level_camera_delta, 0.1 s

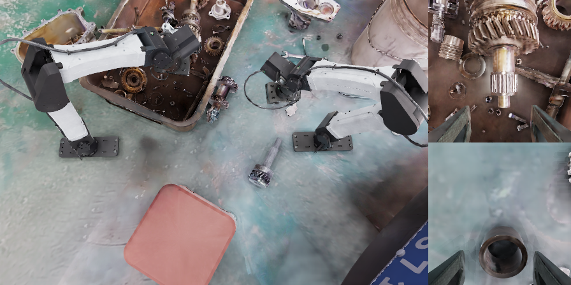R 217 863 408, -2 97 22, 99 0 10, 59. L -127 770 480, 4 89 46, 99 2 -11, 54. Camera 894, -1 96 27, 100 1 0

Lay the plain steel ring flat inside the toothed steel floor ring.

R502504504500500499499 L500500500500500500501
